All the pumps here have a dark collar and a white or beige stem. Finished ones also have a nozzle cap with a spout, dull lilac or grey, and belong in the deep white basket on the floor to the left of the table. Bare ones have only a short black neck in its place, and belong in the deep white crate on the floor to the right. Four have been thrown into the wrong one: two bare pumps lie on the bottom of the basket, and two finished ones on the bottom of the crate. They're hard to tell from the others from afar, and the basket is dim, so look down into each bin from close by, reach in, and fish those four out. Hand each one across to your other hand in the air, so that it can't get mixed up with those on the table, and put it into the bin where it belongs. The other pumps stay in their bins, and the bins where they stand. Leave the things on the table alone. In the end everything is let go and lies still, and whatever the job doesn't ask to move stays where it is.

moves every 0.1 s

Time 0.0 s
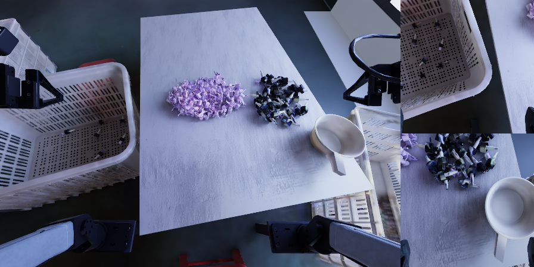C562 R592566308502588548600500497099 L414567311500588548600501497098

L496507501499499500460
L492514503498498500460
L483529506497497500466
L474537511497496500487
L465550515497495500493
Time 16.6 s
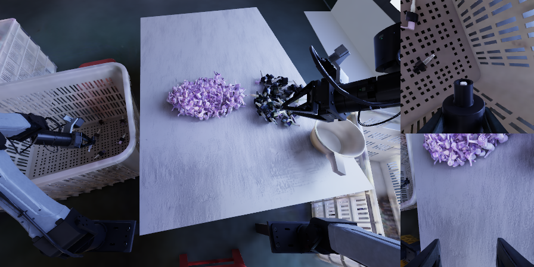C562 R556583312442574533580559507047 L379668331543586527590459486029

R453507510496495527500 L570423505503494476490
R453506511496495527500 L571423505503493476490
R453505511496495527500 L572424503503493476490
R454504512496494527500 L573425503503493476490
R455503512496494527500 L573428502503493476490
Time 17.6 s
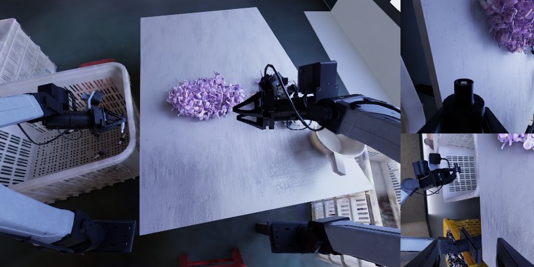C562 R526595318408535518536593502047 L435623331575558533563422495029

R464492508498492522500 L575439501501498474490
R466491507498492521500 L575441501500500474490
R470489505499492519500 L576442501500502472490
R473488504499492518500 L576442502500504472490
R476487502500492516500 L578444502499505470490
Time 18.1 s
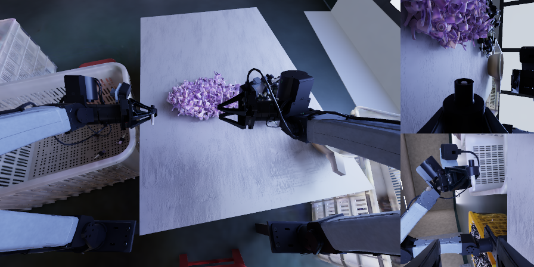C562 R515596320402515510515599499047 L467608329589537527538408500029

R478488500500492514500 L578444503500506470490
R482489499500493512500 L572449504501506471490
R485490498500494510500 L564457505501505472490
R489492497500495507500 L547467505502503477490
R491494497500496505500 L533472504503500481490
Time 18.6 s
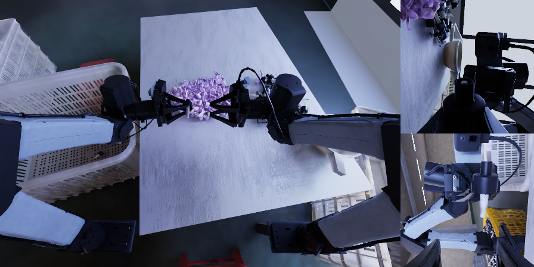C562 R509594321400504505504600498047 L493601329598513517512401507029

R494496497500497503500 L516472504506498487490
R495499498500498502500 L505474503508498491490
R496502499 L499478502508498494490
R497504499 L498484501507498496490
R497505499 L498487501506499497490
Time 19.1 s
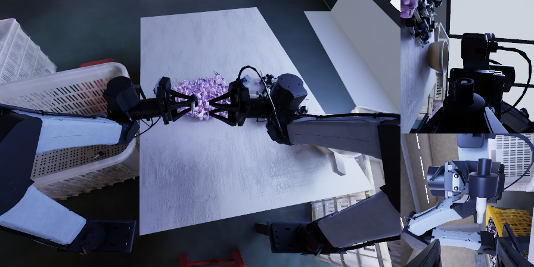C562 R509592321400501504501600500047 L498596330598504518502400506029

R497505499 L498489500506499498490
R497504499 L498491500505499498490
R498502499 L499494499504499499490
L499496499
L499497499
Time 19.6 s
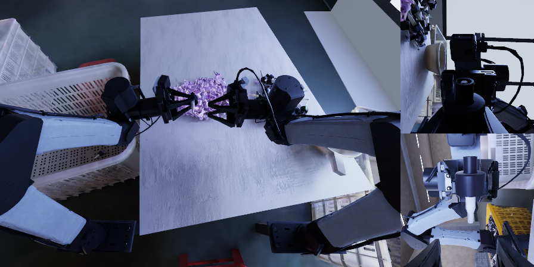C562 R508593320400501502501600498047 L498595330598501519501400503029

L499497500
L500497499
L500497499
L500497499
L500497500
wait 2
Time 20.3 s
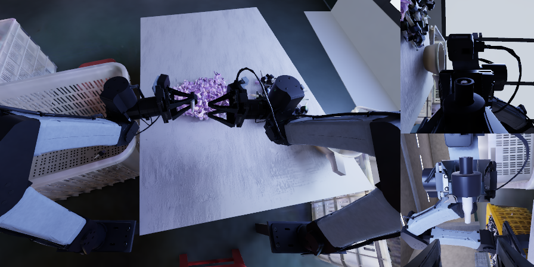C562 R508593320400501502501600498047 L497594329598501519500400502029

hold
hold
R493499502
R487499504
R476498505500500501500
R469496507
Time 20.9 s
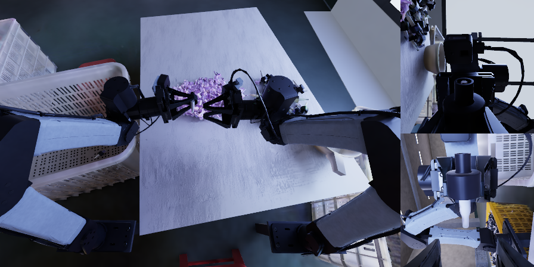C562 R503594319400501499501600498047 L497594329598501519501400502029

R470496508
R474495508500503501500
R483495509500504500500
R489495509500504500500
R494496509500504500500
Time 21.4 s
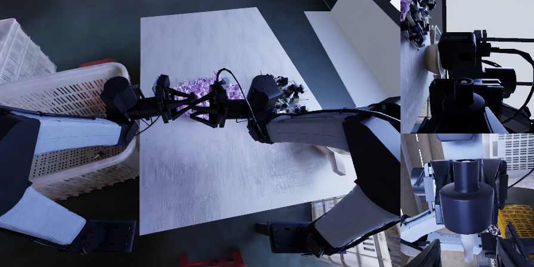C562 R495593320400501498501600498047 L497594329598501519501400502029

R497498508500504500500
R498499507500503500500
R499499506
R499498505
R499497505
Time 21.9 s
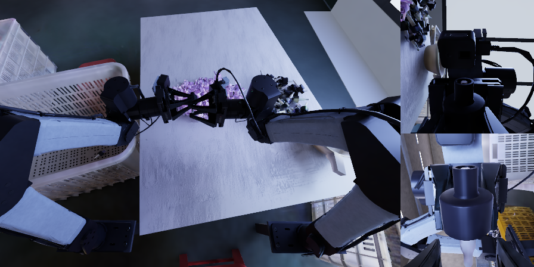C562 R494593321400501500501600498047 L497594329598501519501400502029

R499498505
R499498504
hold
hold
hold
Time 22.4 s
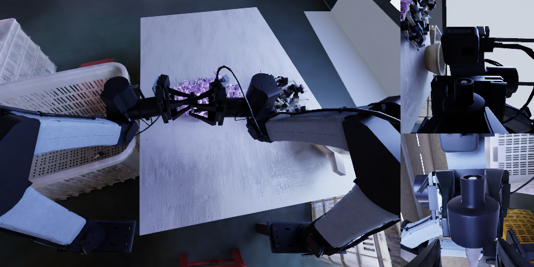C562 R494593322400501501501600498047 L497594329598501519501400502029

hold
hold
R500500499500500500460
R500500499500500500460
R500500499500500500474
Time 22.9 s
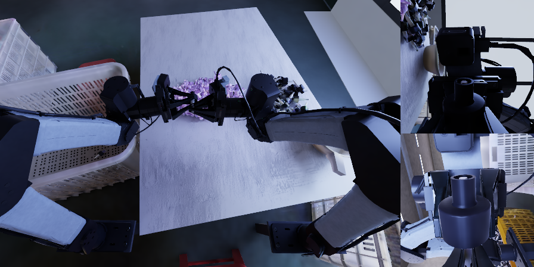C562 R494593322400501501501600497008 L497593330598501519501400501029

R500499499501500500493
R500499499501500500494
R500499499501500500494
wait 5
R501499499 L500501500500500500518
L500501500499500500518
R504499499500500499494 L500501500499500500516
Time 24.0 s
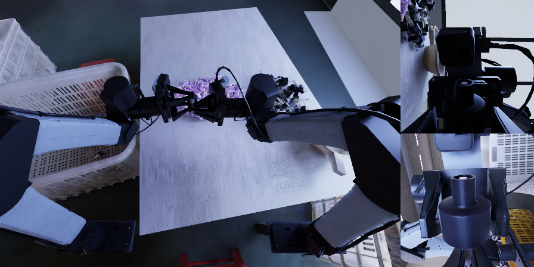C562 R494593322400501501501600498008 L497593330598501519501400501045

R507499500499501498494
R519499500499503495494
R530497500499504493494
R548499497498507488494
R562503497496509484494
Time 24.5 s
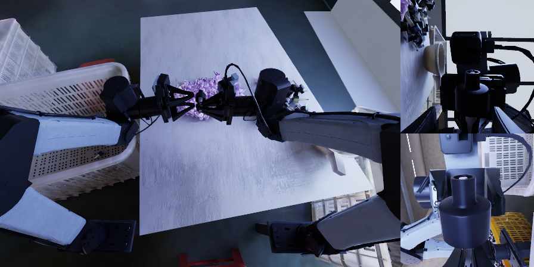C562 R500592322400507506507600499008 L497593330598501519501400501045

R575511488494510480494
R583518479491510477494
R586525468488510476494
R586528460486510476494
R585525457487511477494
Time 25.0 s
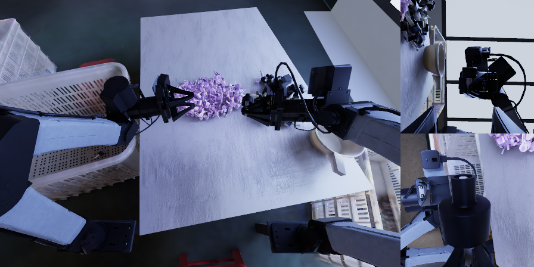C562 R535593317410536526534593491008 L497593330598501519501400502045

R583519455489511478494
R582515453490510478494
R579513451490509479494
R577511449489508480494
R575510447489507482494
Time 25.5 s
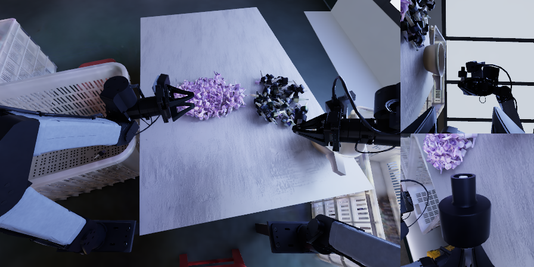C562 R571598305432562540556578474007 L497593330598501519501400502045

R572507446489505484494
R570505447489504485494
R568507448488502487494
R567507448488502488494
R567509448488501490494
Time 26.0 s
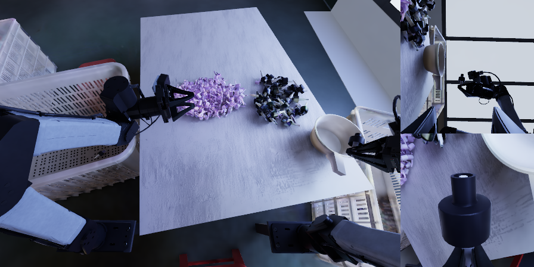C562 R605601288456580540569559458007 L497593330598501519501400502045

R566510449489501491494
R565515450489501492494
R564518451490502493494
R562524453490502494494
R564529455491503494494
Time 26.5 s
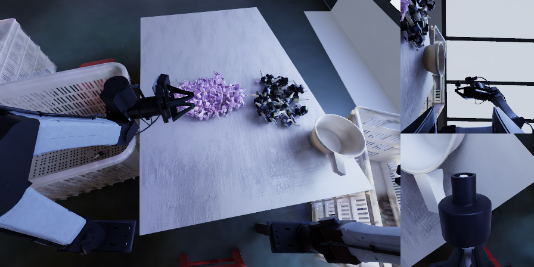C562 R634609269470590532574543448007 L497593330598501519501400502045

R565537460492503494494
R565543463493504494494
R564550468493505494494
R562555471494505494494
R560561475495506494494
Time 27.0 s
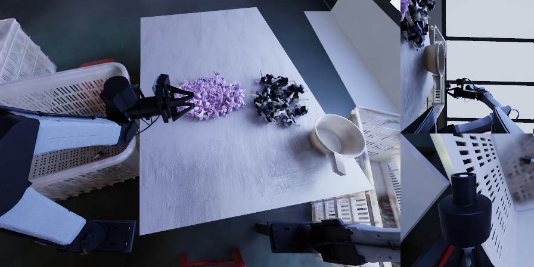C562 R659628256480595523575531441007 L497593330598501519501400502045

R558566478495507494494
R554571480495508494494
R551573482496508493494
R546577483496509493494
R543579484496511493494
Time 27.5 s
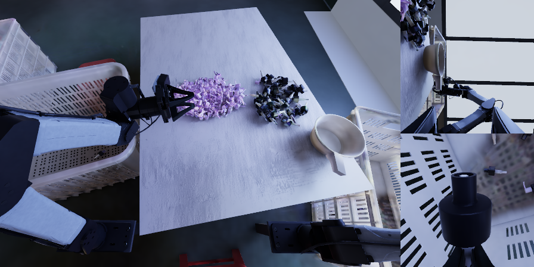C562 R678656250489598518575520437007 L497593330598501519501400502045

R540582484496512492494
R537583484496513492494
R533585483496513491494
R531585483496514491494
R527578484496513491494
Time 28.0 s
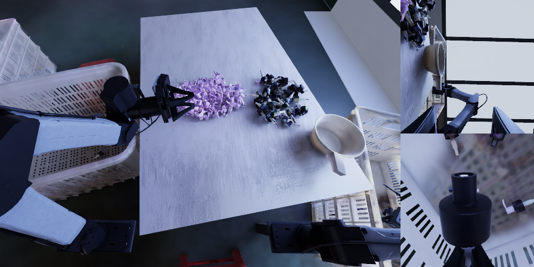C562 R690690246500599511570508429007 L497593330598501519501400502045

R523571486497513491494
R517553488498511492494
R513540489499510494494
R508523491500509497494
R504514492501508499494
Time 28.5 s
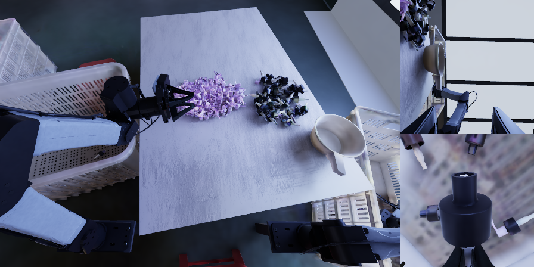C562 R696706244509599507567500425007 L497593330598501519501400502045

R499509493501507501494
R494509493502506502494
R492509493502506503494
R491510494502506504494
R490510495502505504494
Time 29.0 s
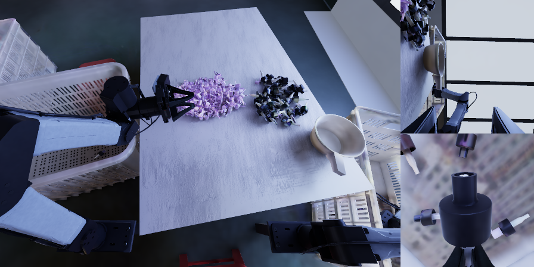C562 R698706243512599507564498423007 L497593330598501519501400502045

R491508498502503504494
R494504501
R498500503
R500498503
R500498502
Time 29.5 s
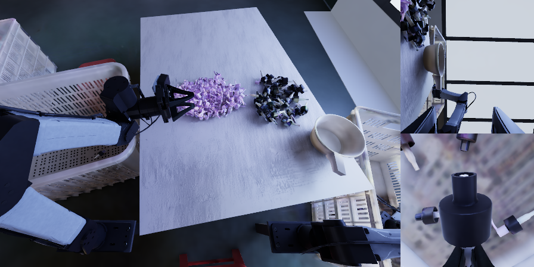C562 R696709242510599508562500421007 L497593330598501519501400502045

hold
hold
hold
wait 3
R495506497499503500494
R488513494498506500494
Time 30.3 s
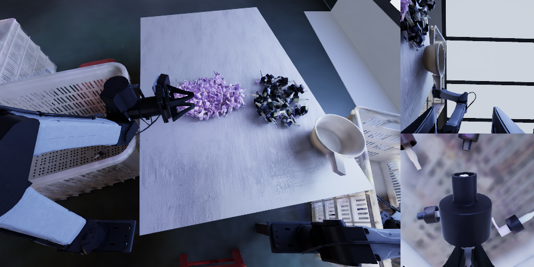C562 R695709242509599508561501421007 L497593330598501519501400502045

R475525489496512501494
R462537483495517502494
R454547476493523503494
R450553472492526502494
R455552472492527501494
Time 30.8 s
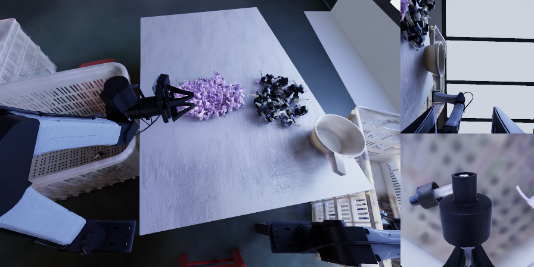C562 R679723237504600503543501410007 L497593330598501519501400502045

R462547474493526500494
R480537481495523497494
R493529486498520496494
R501519491499515495494
R506513494500511495494
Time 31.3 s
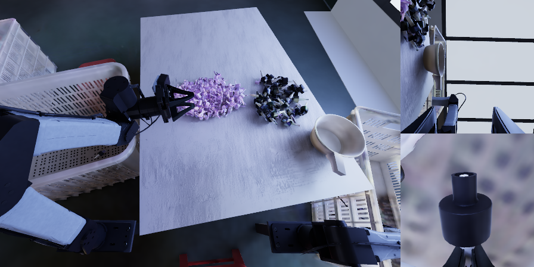C562 R669736233502600500521500402007 L497593330598501519501400502045

R505506495500507496494
R503504496499504498494
R501503496499503499494
R499503497
R497503497
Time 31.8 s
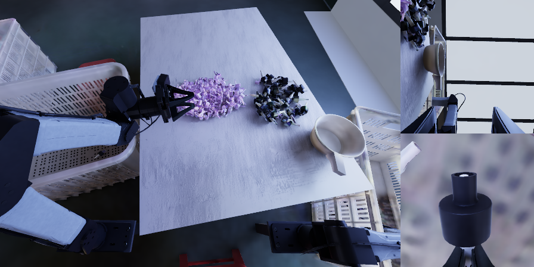C562 R672737232506600500517499401007 L497593330598501519501400502045

R496504497
R495503497
R495503497
R497501498
R498500499
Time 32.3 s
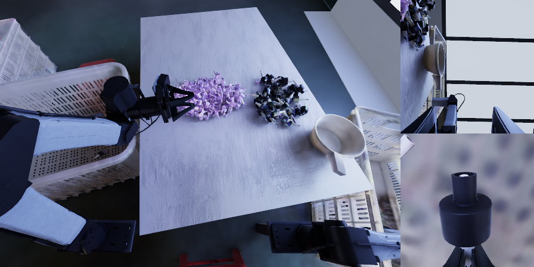C562 R671738232505600500516499401007 L497593330598501519501400502045

R498500499
hold
hold
hold
R500499500500500500540
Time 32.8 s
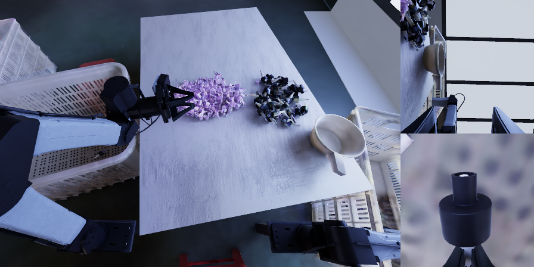C562 R671738232505600500516499401013 L497593330598501519501400502045

R501498500500500500540
R506493500500500500527
R513487499
R518475499
R522464499499501498500
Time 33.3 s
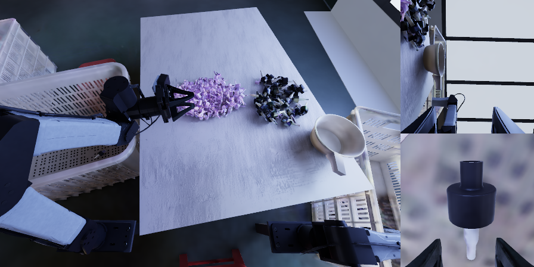C562 R669737232503600500516500401046 L497593330598501519501400502045

R527450497498505495500
R530441496496509492500
R537445492494516490500
R542454489491521488500
R547471485490525487500
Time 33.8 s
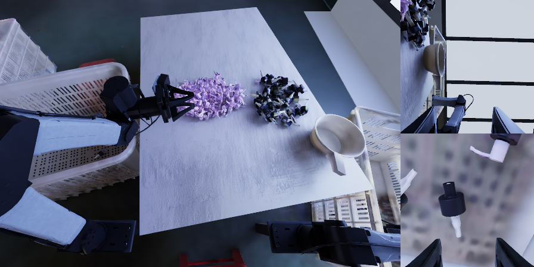C562 R676722229508600494503494400046 L497593330598501519501400502045

R548483483489527487500
R553493483490524487500
R551504484491521489500
R530515488494515495500
R512519492496510500500
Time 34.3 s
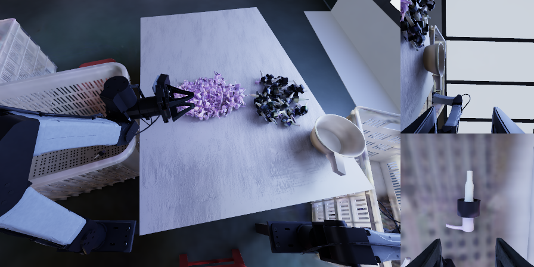C562 R696721222521596480473486405046 L497593330598501519501400502045

R499513496497506502500
R499505498498503502500
R503498499
R507495499
R508495499
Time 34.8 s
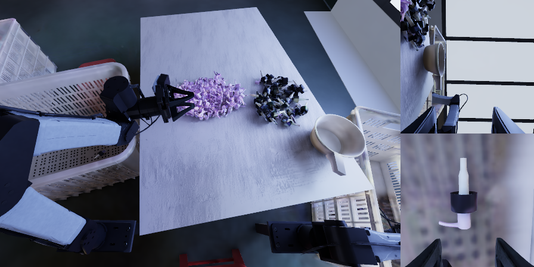C562 R693725221516596478470483406046 L497593330598501519501400502045

R508496500
R507496500
R504497500
hold
hold
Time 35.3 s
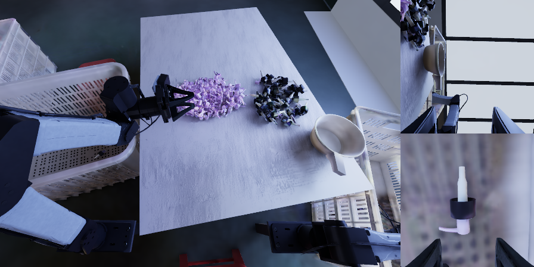C562 R695724221517596477469483407046 L497593330598501519501400502045

hold
hold
R501500502
hold
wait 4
R503507499501500499500
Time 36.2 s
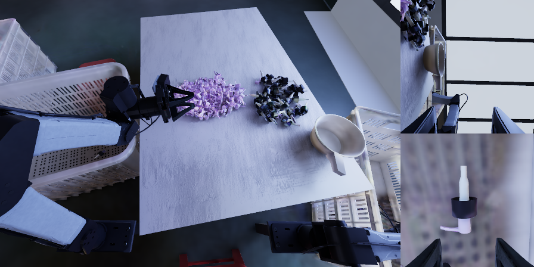C562 R695724221517596477469483406046 L497593330598501519501400502045

R506514498503500498500
R507526495503500499500
R504537494504500500500
R500538494503500502500
R495534493503500503500
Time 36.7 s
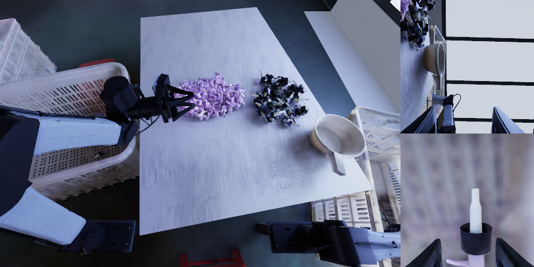C562 R700734220520595478468485406046 L497593330598501519501400502045

R494523493502499503500
R496516495502499502500
R497509496
R497506497
R495505497
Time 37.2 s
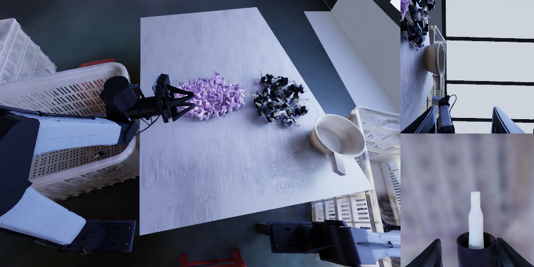C562 R700738219519596478468485406046 L497593330598501519501400502045

R495505497
R495505497
R495504497
R496504497
R497503499
R497503501
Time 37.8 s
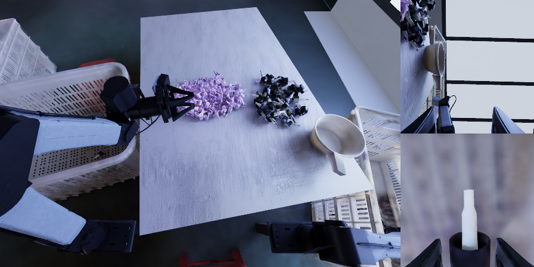C562 R699739218519596479469486406046 L497594330598501519501400502045

R499502502
hold
hold
R501499501
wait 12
R501499499500500500460
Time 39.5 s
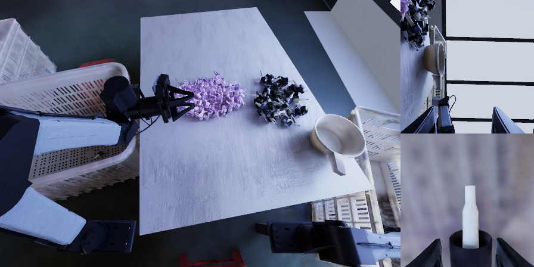C562 R699739219518596480469486406046 L497594330598501519501400502045

R501499500500500500460
R501499500500500500472
R501499500500500500472
R501499500500500500472
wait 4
R507493499500500501490
R512487498500499502490
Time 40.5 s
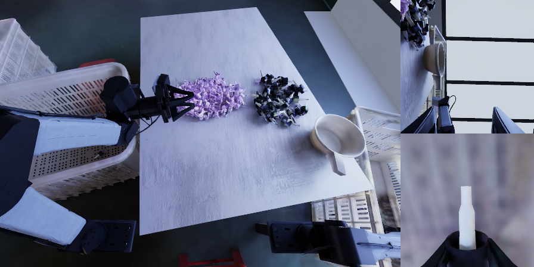C562 R700738218518596480469486406029 L497594330598501519501400502045

R516475499499498504490
R512468500499497506490
R498454504499496511490
R493436506500494512490
R490414512501492511490
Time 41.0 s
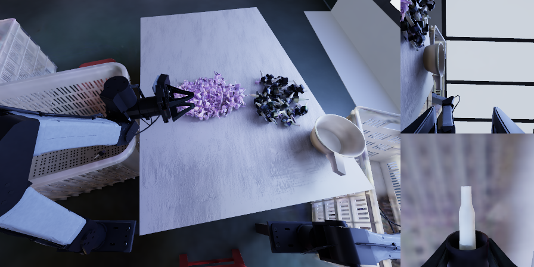C562 R698730219508598481473483405029 L497594330598501519501400502045

R491401518502490509490
R490400524504489508490
R487406528506489509490
R479414530509488511490
R470419530510488513490
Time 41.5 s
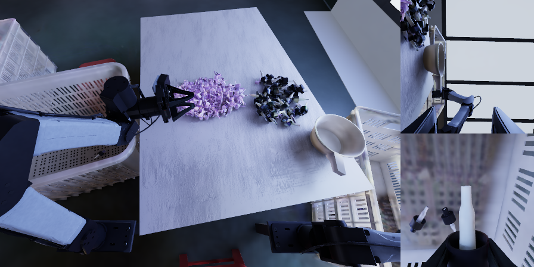C562 R696689226501599486486486402029 L497594330598501519501400502045

R462420531511488514490
R459418531512488513490
R456417532513488513490
R453418532513488512490
R448420533514488512490
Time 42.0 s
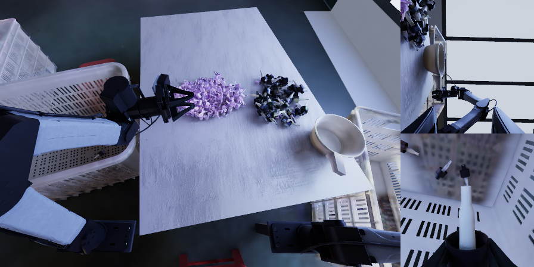C562 R686658235492600497499497400029 L497594330598501519501400502045

R442424534515488512490
R437427536515488512490
R435429538516489512490
R431433541517489512490
R428436543517489512490
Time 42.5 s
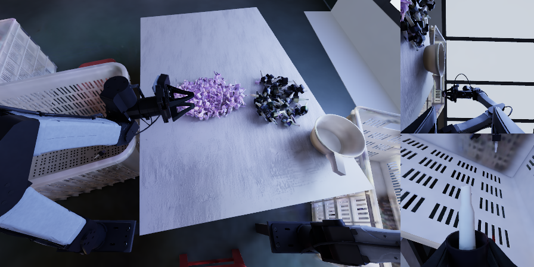C562 R670633246485598510511512401029 L497594330598501519501400502045

R423442544518488513490
R421446546518489513490
R419451547518489513490
R417454547518490513490
R416458548518490513490
